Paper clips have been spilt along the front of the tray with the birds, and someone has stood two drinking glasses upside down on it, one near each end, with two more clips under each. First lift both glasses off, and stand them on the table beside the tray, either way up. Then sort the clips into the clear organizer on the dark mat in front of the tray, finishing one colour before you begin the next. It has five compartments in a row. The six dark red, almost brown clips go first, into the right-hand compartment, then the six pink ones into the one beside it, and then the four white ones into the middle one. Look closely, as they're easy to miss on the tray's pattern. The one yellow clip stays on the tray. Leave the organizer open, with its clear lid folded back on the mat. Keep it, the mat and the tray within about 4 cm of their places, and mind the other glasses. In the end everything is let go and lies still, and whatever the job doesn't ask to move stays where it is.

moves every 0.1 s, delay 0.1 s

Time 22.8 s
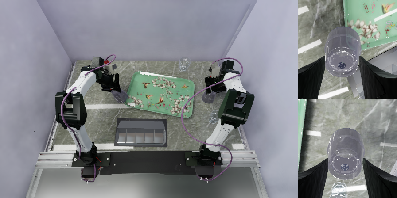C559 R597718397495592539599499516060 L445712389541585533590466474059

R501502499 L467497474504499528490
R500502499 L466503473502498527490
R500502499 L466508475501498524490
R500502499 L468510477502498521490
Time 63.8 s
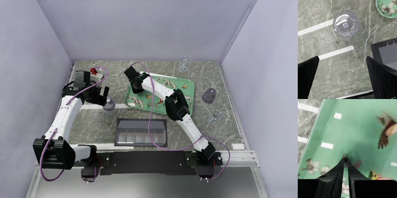C559 R476731404488587548596497529005 L425698365512583555596504473086

R504453494500503501500
R507447492502504503500
R517452477502506503500
R522448467503507504500
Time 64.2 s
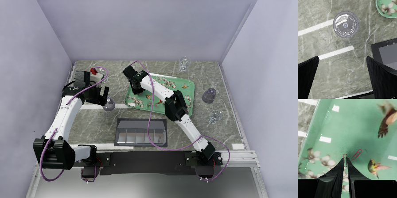C559 R478729399493590542595494529005 L425698365512583555596504473086

R526438455506510507500
R523431454510512511500
R525435450512515512500
R526443449511517511500
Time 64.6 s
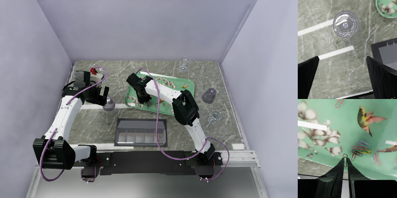C559 R490724377500594534596491525005 L425698365512583555596504473086

R528452447510518509500
R530458446508518508500
R530462446507517507500
R529465446506516506500
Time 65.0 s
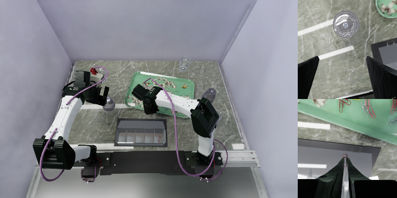C559 R500716355502594535599493514005 L425698365512583555596504473086

R524468451506515505500
R520472454506513505500
R517480462506511504500
R515486469507510504500
